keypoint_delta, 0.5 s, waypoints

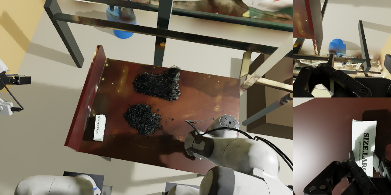R 303 1116 174, -3 100 -9, -86 2 51, 36. L -460 738 361, 6 88 48, -100 1 10, 88. Camera 1163, 1 93 36, 100 -2 0

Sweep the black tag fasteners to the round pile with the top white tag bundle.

R507527504470501516531499480
